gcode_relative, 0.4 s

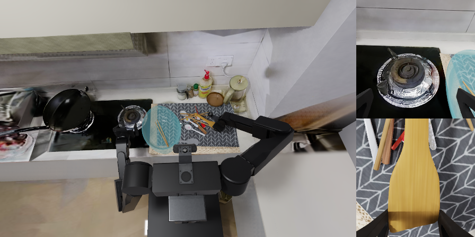R 418 -246 93, 14 13 -98, 78 -62 4, 53. L 401 347 199, 93 1 -37, 2 -100 3, 100. Camera -171 23 1298, 48 0 -88, -3 -100 -2

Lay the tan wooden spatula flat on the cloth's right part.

T1 G91 G1 X-34.9 Y-29.9 Z-4.7 A0.5 B-0.1 C-15.5 S12.4
T2 G91 G1 X0.0 Y0.0 Z0.0 A0.0 B0.0 C0.0 S99.3
